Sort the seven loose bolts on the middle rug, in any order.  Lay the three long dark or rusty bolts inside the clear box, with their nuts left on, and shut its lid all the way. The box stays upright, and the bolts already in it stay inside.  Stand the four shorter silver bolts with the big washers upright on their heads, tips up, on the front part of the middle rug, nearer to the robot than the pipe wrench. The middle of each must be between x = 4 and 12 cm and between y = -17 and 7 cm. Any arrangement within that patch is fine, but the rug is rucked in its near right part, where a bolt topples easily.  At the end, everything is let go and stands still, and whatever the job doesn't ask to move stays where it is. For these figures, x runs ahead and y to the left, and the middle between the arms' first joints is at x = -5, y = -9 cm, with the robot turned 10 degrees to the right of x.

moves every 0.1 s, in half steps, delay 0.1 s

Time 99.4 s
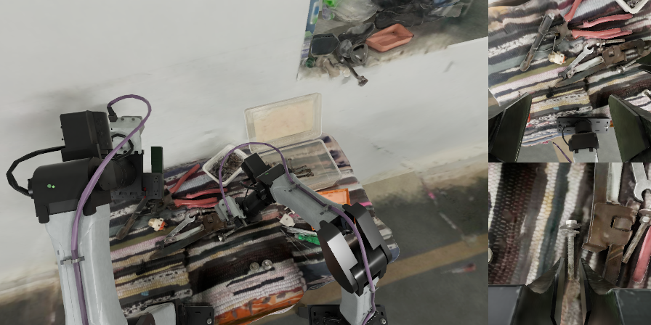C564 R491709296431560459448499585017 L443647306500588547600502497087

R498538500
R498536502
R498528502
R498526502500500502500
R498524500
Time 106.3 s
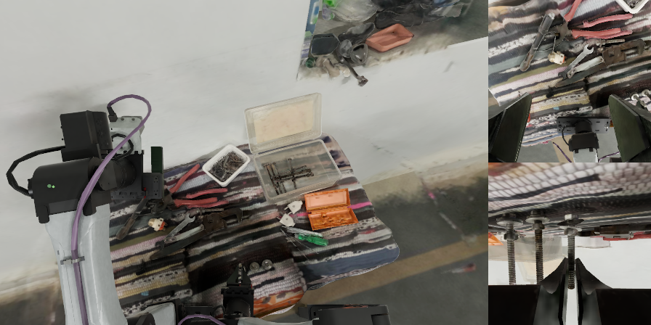C564 R497708268501579562400499503007 L443647306500588547600502497087

R492464513522494501493
R492464515522494501493
R492464515522494501493
R492464515522494501493
R492464515522494501493
R492464515522494501493
R492466513522494501493
R494470511518496501493
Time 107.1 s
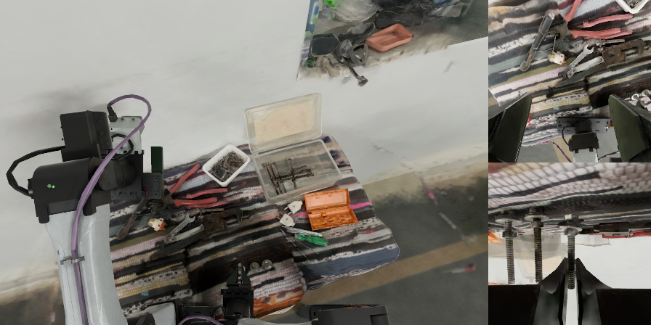C564 R497707268500577564400499502007 L443647306500588547600502497087

R496474512514496500493
R496478510512498502493
R496478510512498502493
R496480510510498502493
R496480510510498502493
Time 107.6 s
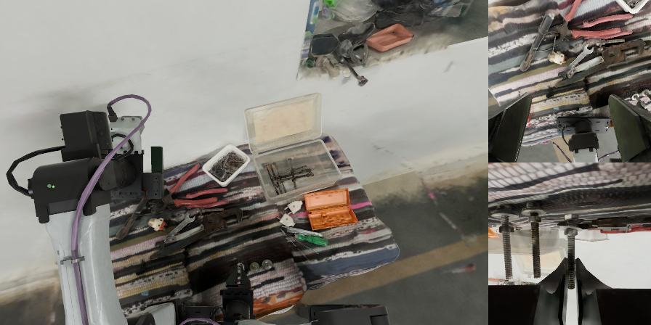C564 R497706268500575566400499501007 L443647306500588547600502497087

R497480508510498502493
R497480508510498502493
R497480508510498502493
R497480508510498502493
R497480508510498502493
R499482508508498501493
R499486506506498501493
R499490504
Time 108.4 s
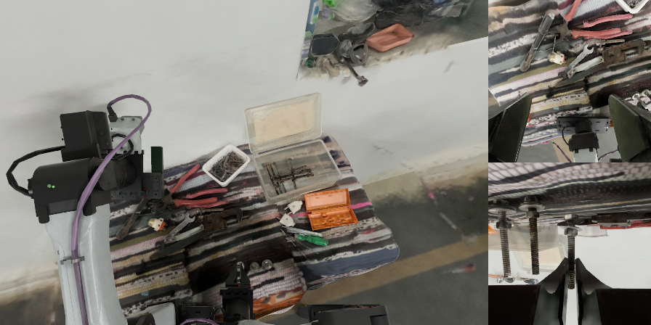C564 R496705269499573569400499500007 L443647306500588547600502497087

R500492502
R500492502
R500492502
R500494500
R500494500
R500494500
R500494500
R500494502
R500494502
R500494500
R500494500
R500504500
R500512502
R500520502502500500493
R502524500
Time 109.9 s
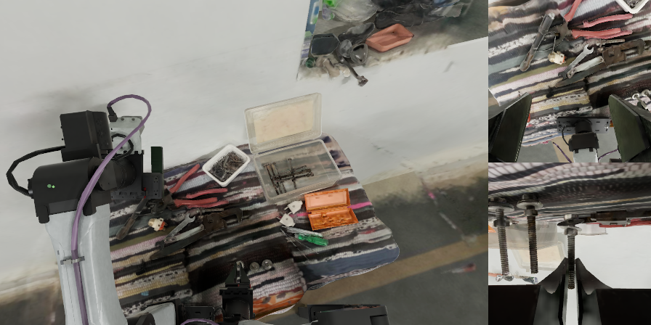C564 R496705269499572569400499499007 L443647306500588547600502497087

R502526500
R502530500502500498493
R502534502
R502532502
R502526500
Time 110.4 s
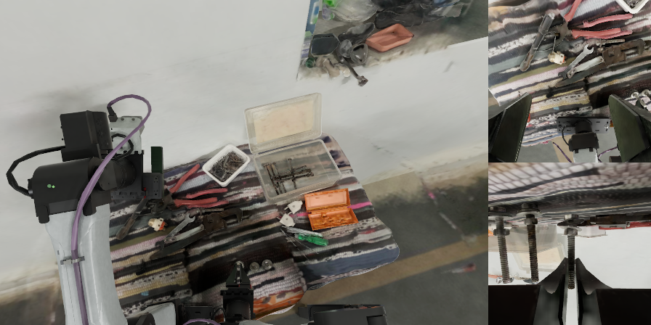C564 R496707269498571570400498499007 L443647306500588547600502497087

R502520500
R502518500
R504518501
R504518501
R504518501
R506516501
R506516501
R506516501
R506516501
R504516501
R504516501
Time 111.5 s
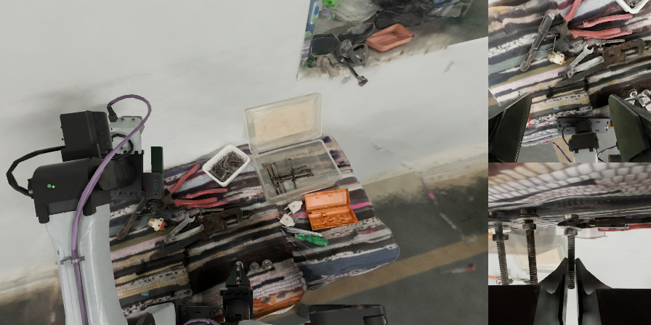C564 R496709269498571570400498499007 L443647306500588547600502497087

R502510500
R502506500
R502504500
R502504500
R502504500
R502504500
R502504500
R502504500
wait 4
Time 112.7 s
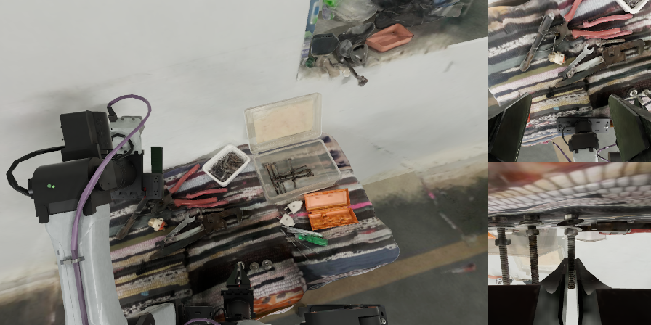C564 R496710269499571570400499499007 L443647306500588547600502497087

hold
R500500500502500500522
R500500500502500500522
R500500500502500500518
hold
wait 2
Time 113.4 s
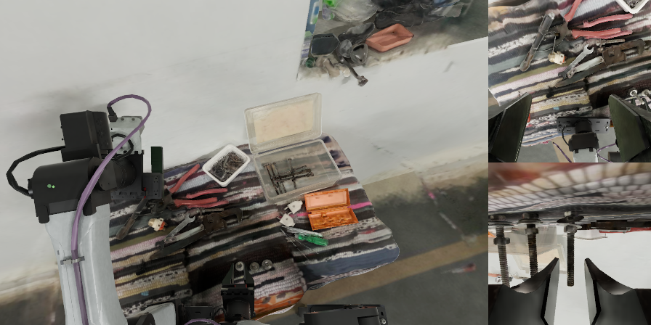C564 R496710270498570572400499499028 L443647306500588547600502497087

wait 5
R500456500496502501500
R498408502495504503500
R494400513486514512500
R488406522474522522500
R495440530466528525500
R503470533460532522500
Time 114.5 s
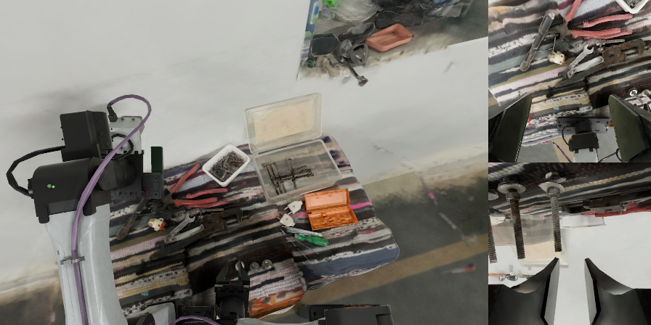C564 R493699271496573569400491504028 L443647306500588547600502497087

R500484526458530524500
R491484521455530527500
R487484520455530531500
R483484520454530533500
R483488518454530533500
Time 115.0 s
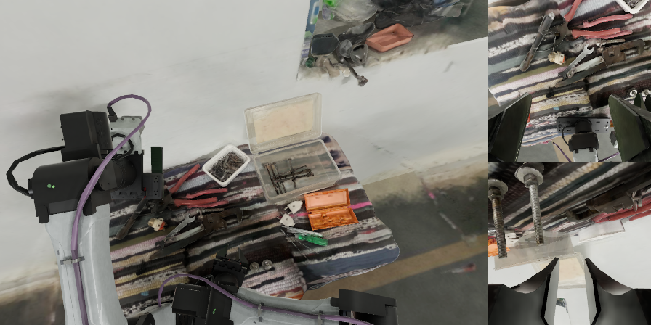C564 R492698279498585553406480528028 L443647306500588547600502497087

R481490517454530533500
R479492517454530533500
R477494517454530533500
R475498516454528533500
R473498516454528535500
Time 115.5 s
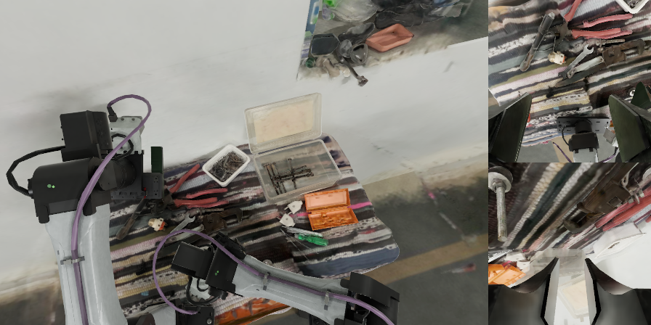C564 R490697286490593535419471552028 L443647306500588547600502497087

R471496518454526537500
R465492519453526541500
R460490522455524543500
R454486523456524546500
R452484525458524548495
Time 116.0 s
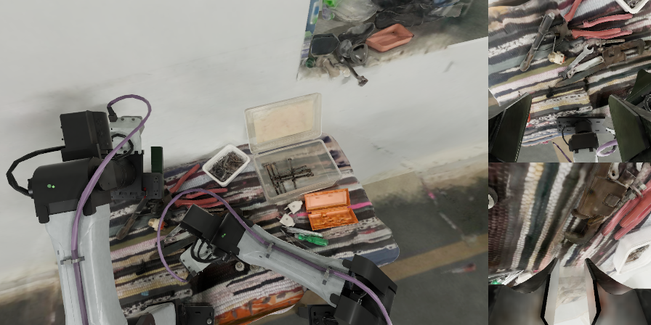C564 R489699293480596517437474573028 L443647306500588547600502497087

R445480530460524550495
R438476535461522555493
R435474538463522557500
R433470542464520559495
R432468544464520561500
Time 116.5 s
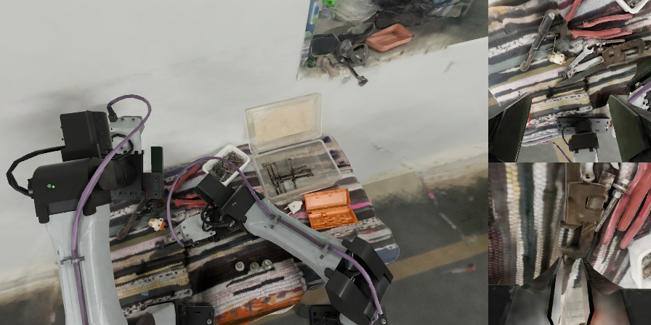C564 R486701300463593502457481588020 L443647306500588547600502497087

R430466546466520563495
R430464548468518564500
R430468546468518564495
R432474546470518564500
R442486533475512557500
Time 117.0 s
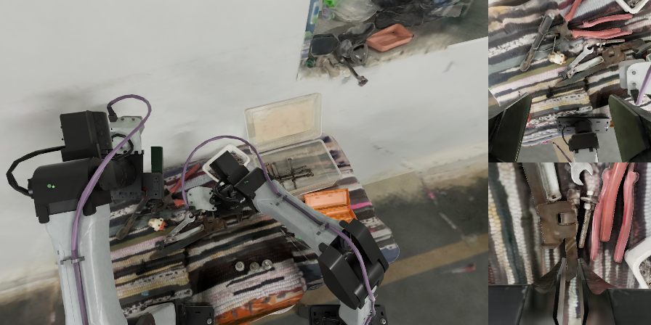C564 R481703308441580495479491597013 L443647306500588547600502497087

R452496519480506548500
R463504506486500540500
R465500505490498535500
R468492507493498531500
R472486512495496530500
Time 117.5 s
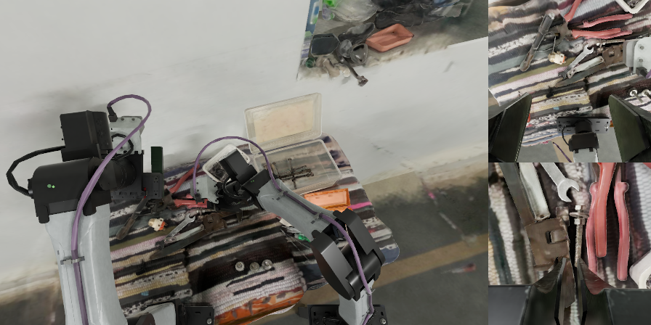C564 R477708310429570492488498599012 L443647306500588547600502497087

R474486512496496528500
R478490511496496528500
R481494507496496526500
R481488505496496524500
R481480507497494522500
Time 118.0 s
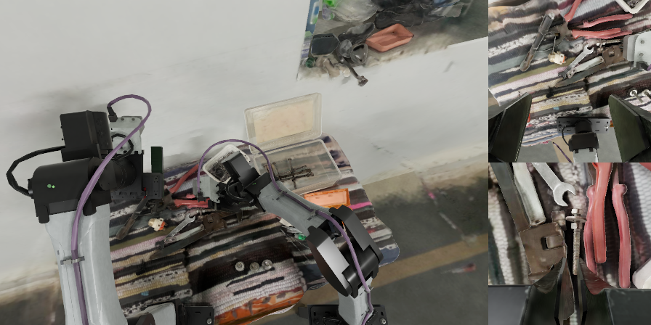C564 R476712311425565493490500600012 L443647306500588547600502497087

R481474507499494522500
R483474507499494520500
R483474507499494518500
R485476504499492518500
R485476504499492518500
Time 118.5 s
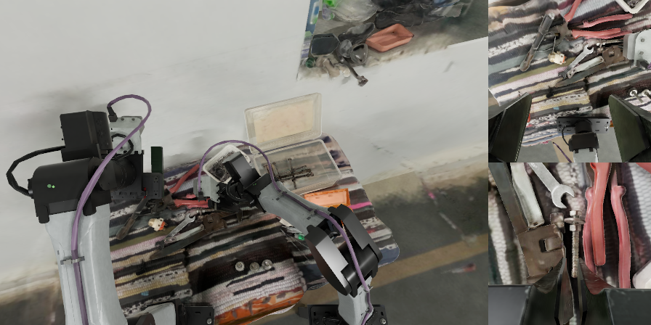C564 R476712311423564493491500600012 L443647306500588547600502497087

R485476504499492518500
R485476504499492518500
R485476504499492518500
R485476504499494518500
R487476504499494518500
R487476504499494516500
R487476504499492516500
R487474504499492516500
R485474506499492516500
R485474506499492516500
R485474506499492516500
R485474506499492516500
R485474506499492516500
R487474506499494516500
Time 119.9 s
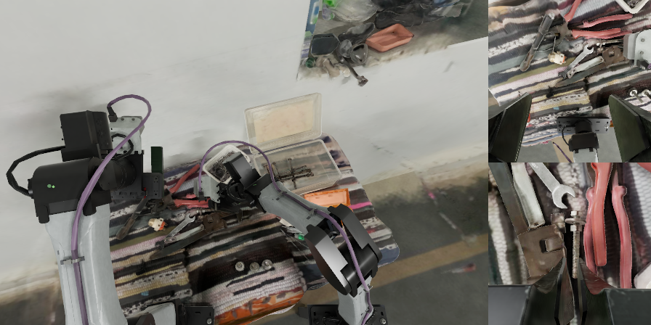C564 R476712311423563492491501600012 L443647306500588547600502497087

R485474506502494514500
R485478504502494512500
R487480504503496509500
R487482504503496509500
R489482504503496507500
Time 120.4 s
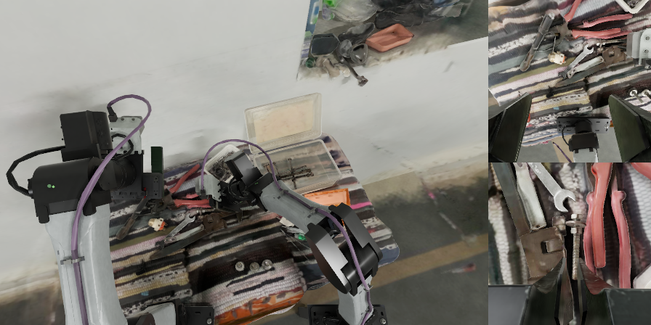C564 R475711311421560490489502599012 L443647306500588547600502497087

R489482504503496507500
R489484504503498507500
R489484504503498507500
R489484504503498507500
R489484504503498507500
R491484505503498507500
R491484505503498507500
R491484503503496507500
R491484503503498507500
R491486503503498507500
R491486503503498507500
R491486503503498507500
R492486501501498504500
R492486501501496504500
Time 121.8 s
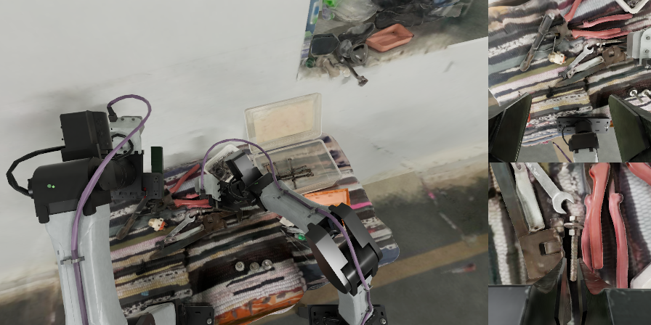C564 R475710312420559491489501599012 L443647306500588547600502497087

R494486501
R494486501
R494488501
R494488501
R494488501
R494488501
R494488501
R494488499
R496492499
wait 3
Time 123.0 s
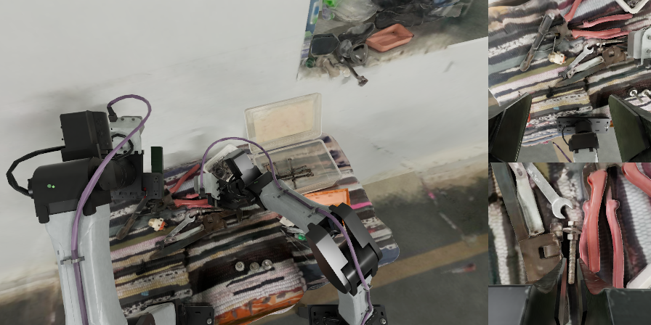C564 R474709312419558490488500599012 L443647306500588547600502497087

hold
R500516500
R500530500500500502500
R500534502
R500532502
R502532500
R503532496
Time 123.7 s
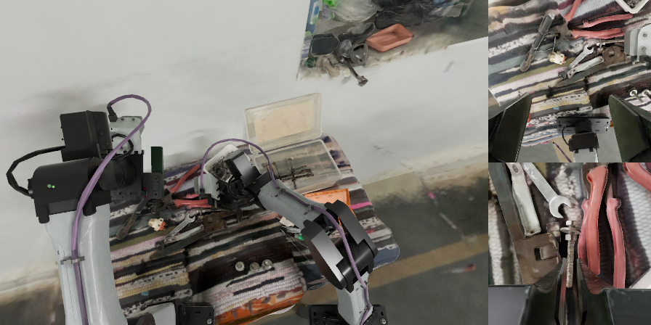C564 R473712313419558490488500599012 L443647306500588547600502497087

R505534497
R505534495
R505534495
R505532495
R505524495
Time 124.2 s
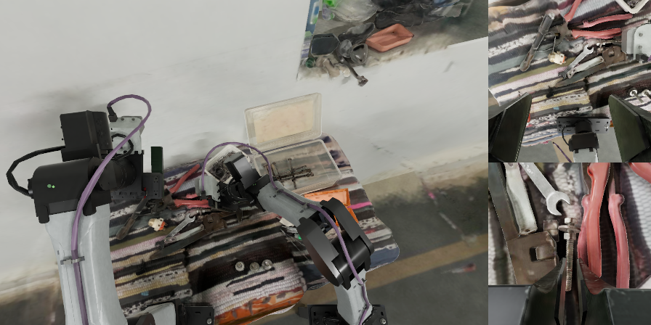C564 R473716313419557490487500599012 L443647306500588547600502497087

R505520497
R505516497
R505516497
R505516497
R505516497
R505512497
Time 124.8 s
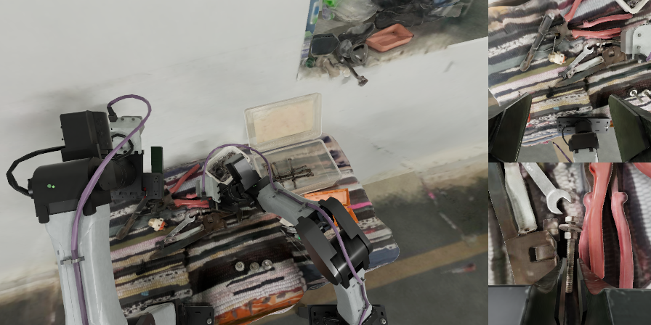C564 R473717313419557489487500599012 L443647306500588547600502497087

R502508498
hold
hold
R502502500
R504504499
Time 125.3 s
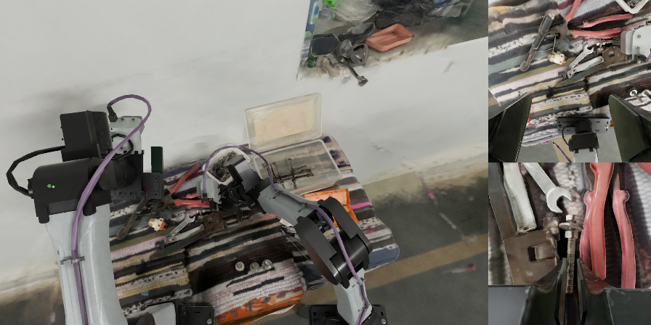C564 R473718313418557490487499599012 L443647306500588547600502497087

R504504499
R504504499500502498488
R502504498500502498488
R504504499498502498493
R504502499499502496493
R504502499499502496493
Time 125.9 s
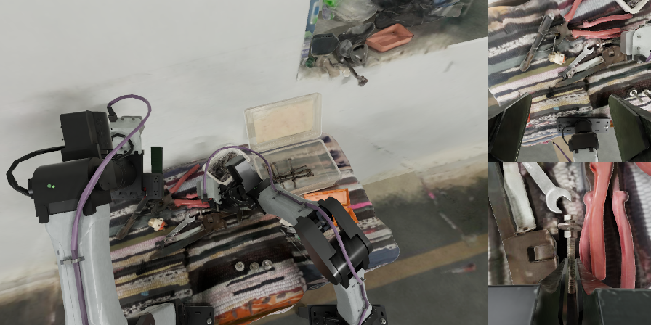C564 R473718313418556490487499599007 L443647306500588547600502497087

R504456499503500494493
R505410497506498491493
R508394485517490482493
R510384475532482479493
R514400464540476476493
R513426454543472472493
R520450452543472470493
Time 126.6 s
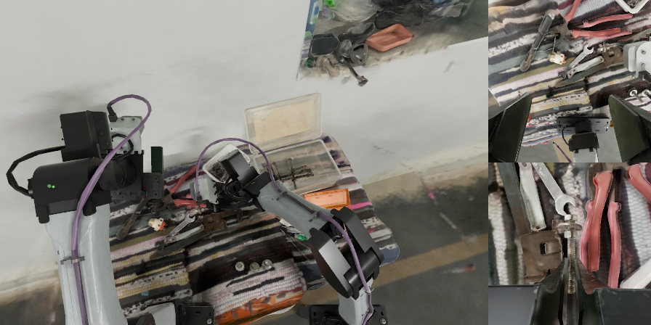C564 R474707310424564490479489597007 L443647306500588547600502497087

R523458457545472469493
R526456462549474469493
R526454462549474469493
R531460460549474469493
R535468459547474469493
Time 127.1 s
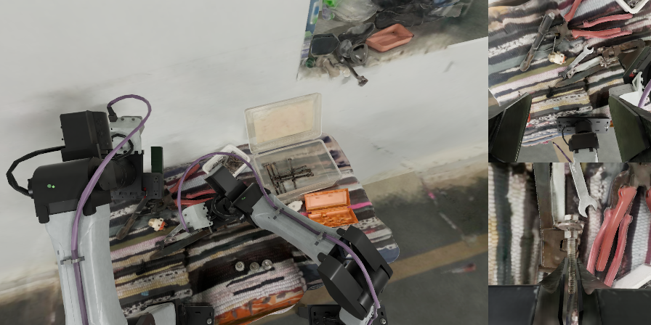C564 R474704302436577495458471586007 L443647306500588547600502497087

R539472460546474467493
R538470462548474467493
R538464464547472469493
R540464464549472469493
R540462468549472469493
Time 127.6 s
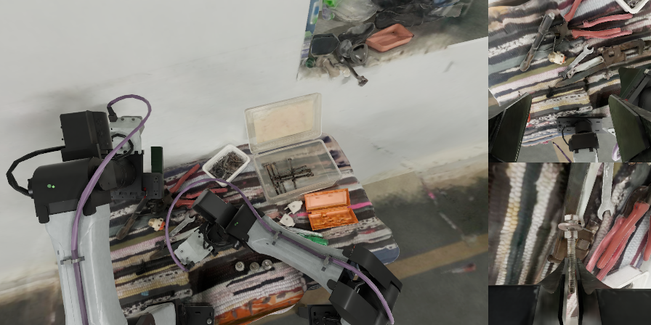C564 R476703293449586503438461568007 L443647306500588547600502497087

R540464468549472469493
R537462469549472469493
R539462472549474469493
R541460474549474469493
R541460474551472470493
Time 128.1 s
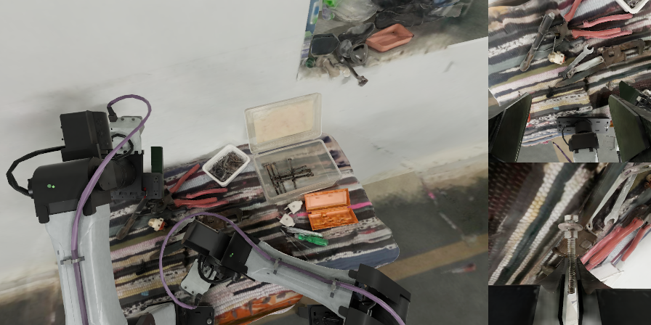C564 R478701284460591514420458543007 L443647306500588547600502497087

R542458476551472472493
R542458476551472472493
R540456478551472472493
R540454480551472472493
R540456480553472472493
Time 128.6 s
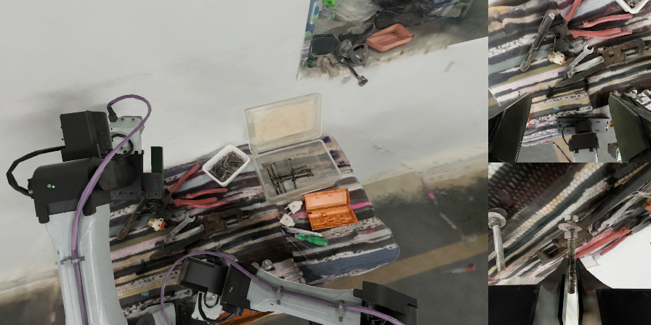C564 R480700276468591528408463515007 L443647306500588547600502497087

R541456482553472472493
R539458484553472472493
R537458486553472472493
R536464490555472472493
R536470491555472474493
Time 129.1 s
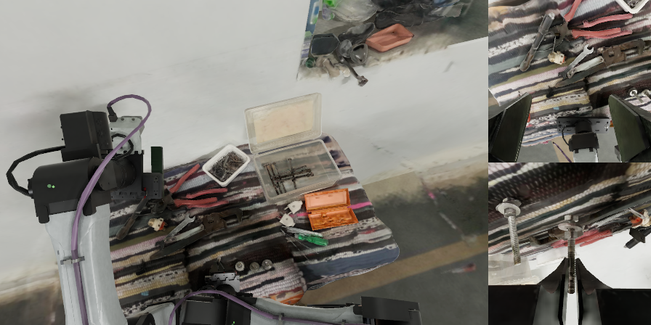C564 R482700268473587542404476488007 L443647306500588547600502497087

R530478503550476480493
R520480511543482486493
R509476518535488495493
R501474516531492499493
R500476514529492498493
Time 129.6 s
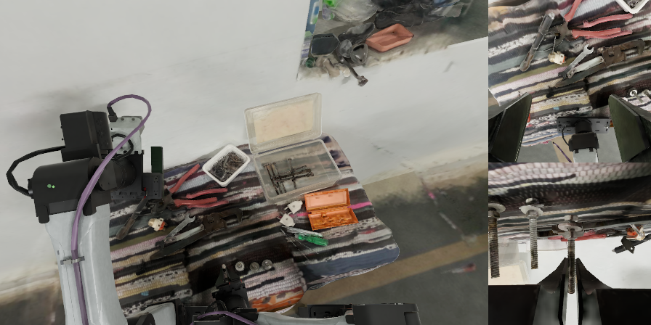C564 R487704266478582552405492471007 L443647306500588547600502497087

R502480512527494498493
R504486511527494496493
R506490511527494494493
R504488511525494496493
R504482511523496498493
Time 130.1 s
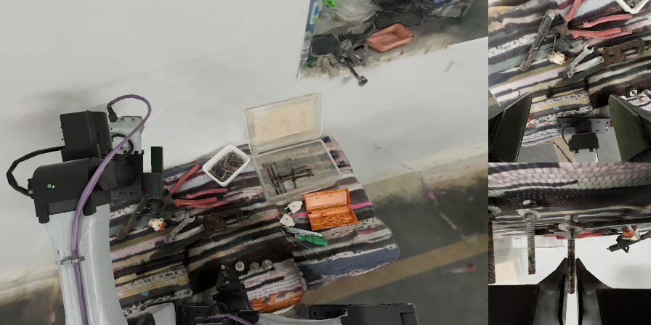C564 R486706267476579556406495467007 L443647306500588547600502497087

R504476511520498499493
R504474511518500499493
R507474509519500497493
R509476509519500497493
R509476509519500497493
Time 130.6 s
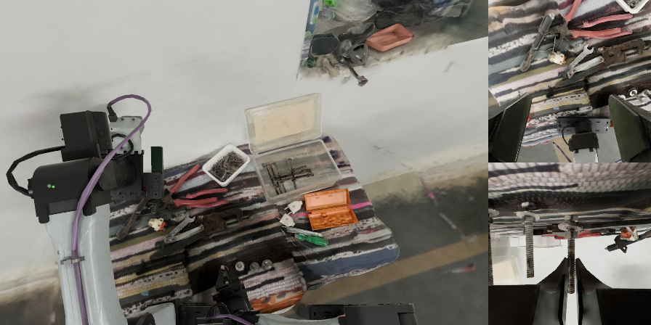C564 R486706267475578557406495465007 L443647306500588547600502497087

R509476509519500497493
R509476509517500497493
R509476509517500497493
R508478511517502497493
R510478512515502496493
R509480509515502496493
R509480509515502496493
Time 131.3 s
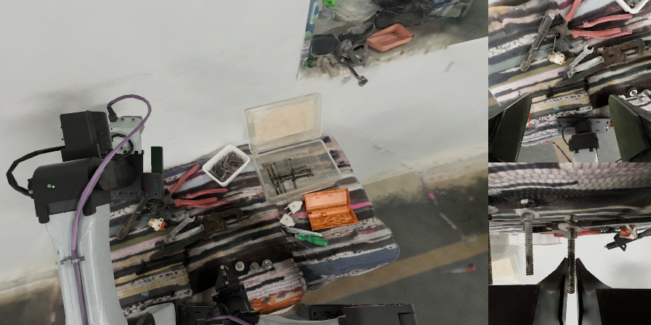C564 R486706267474577558406495465007 L443647306500588547600502497087

R509480509515502496493
R509480509513502496493
R509482509513502496493
R509482509513502496493
R509480509512502498493
R509480509513502496493
R509482509513502496493
R509482509513502496493
R509482509512502498493
R509482509512502498493
R509482509513502496493
R509482509513502496493
R509480509513502496493
R509480509512502498493
R509482509512502498493
R509482509513502496493
R509482509513502496493
R509480509512502498493
R509480509512502498493
R509482509513502496493
R509482509513502496493
R509482509513502496493
R509482509512502498493
R509480509512502498493
R509482509511502498493
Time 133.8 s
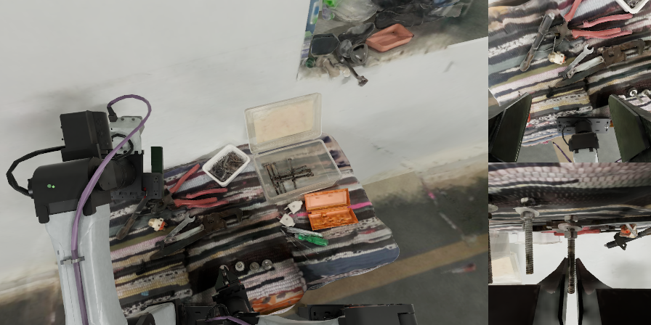C564 R486705267475577559406496465007 L443647306500588547600502497087

R509484507511502498493
R509484507511502498493
R509484507511502498493
R509486507509500497493
R509486507509500497493
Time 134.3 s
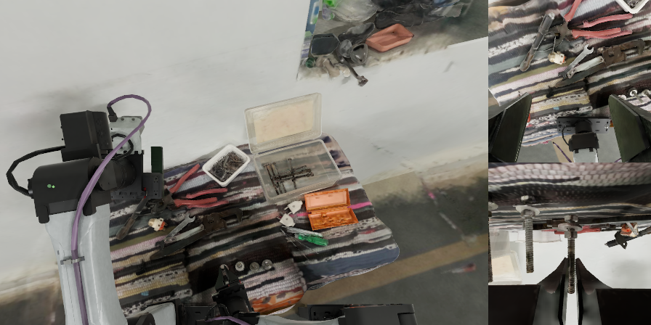C564 R486705267475576560406496465007 L443647306500588547600502497087

R509486507509500497493
R509486507509502497493
R509486506509502497493
R509486507509502497493
R509486507509502497493
R507486507509502497493
R507486507509502497493
R507486507509502497493
R507486507509502497493
R507486507509502497493
R507486505508502499493
R506488503
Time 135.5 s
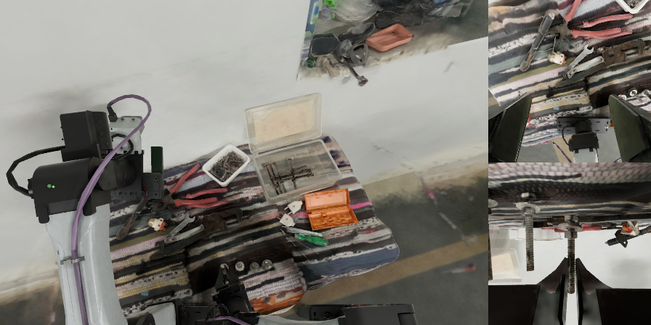C564 R486704268475575561406497465007 L443647306500588547600502497087

R504492501
R504494501
R504494501
R504494501
R504506501
R504516501
R504524501
R506528501
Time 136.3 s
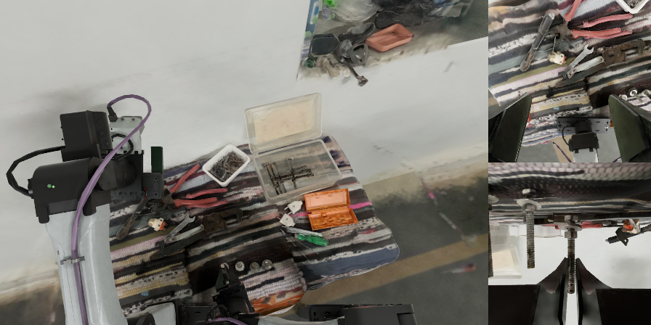C564 R486705268476574563406499465007 L443647306500588547600502497087

R502526500
R496520501501500504493
R494520501
R496520501
R496514499
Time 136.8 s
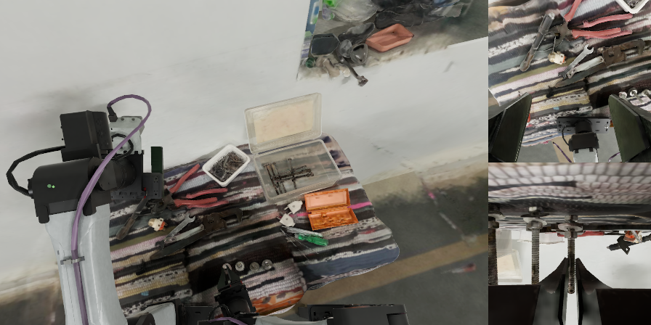C564 R487709268477574563406501465007 L443647306500588547600502497087

R496508499
R496504499
R498504502
R498504500
R500504500
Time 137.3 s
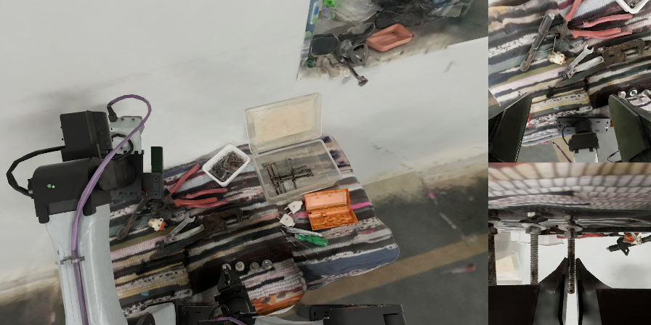C564 R487710268477574563406500465007 L443647306500588547600502497087

hold
hold
hold
hold
hold
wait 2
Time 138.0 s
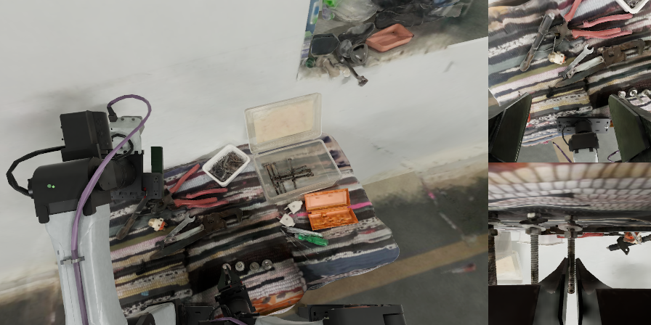C564 R487710268476574563406499465007 L443647306500588547600502497087

hold
R500502500500500500522
R500502500500500500522
R500502500500500498518
hold
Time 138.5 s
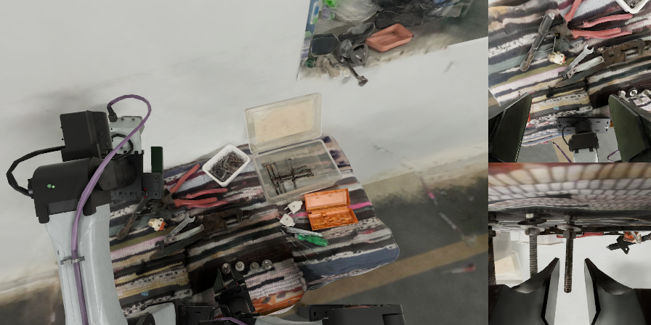C564 R487710268475573563406499465028 L443647306500588547600502497087

hold
hold
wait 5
R500478500 L519516519507508493500
R498456500 L537532536516518488500
R498452500 L540532541518520487500
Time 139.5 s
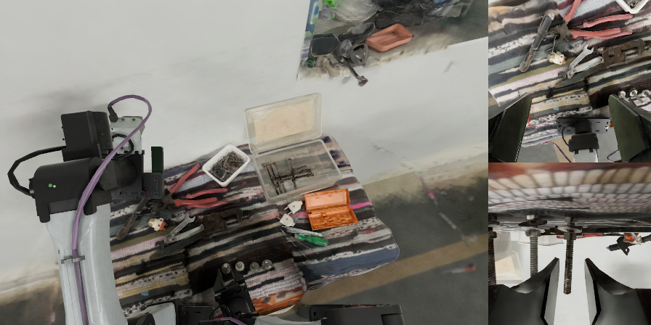C564 R487711268476573564406500465028 L444649307501589547600501497087

R496434499 L550524553529524484500
R500424500 L560516566537530484500
R502430500 L556510557535526485500
R504428501 L559510564537528484495
R506428501 L560512570539530482495
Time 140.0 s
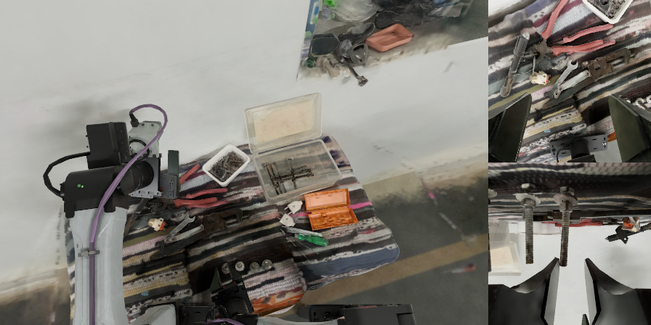C564 R486702268476573564406499465028 L451659314514584552599492486086

R506436501 L555508559535528483500
R506450501 L559508564537530482500
R508468501 L564508571542532480500
R508476501 L557506560537530484500
R506476501 L563504563537532482500
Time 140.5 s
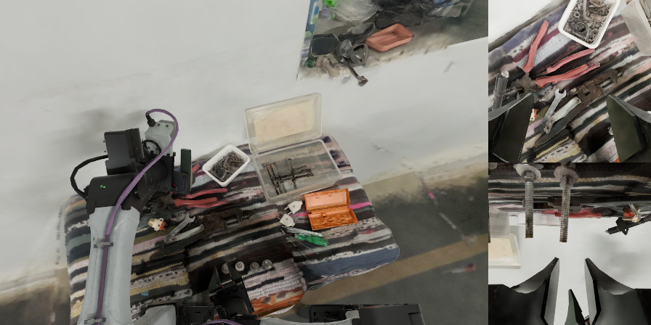C564 R486696268477574564406501465028 L459668322530575560595485472083

R504476501 L566504569541532482500
R502474500 L559506560535530483500
R502474500 L563516563533532483494
R502474500 L566520569535532481494
R500474500 L561522560531530483500
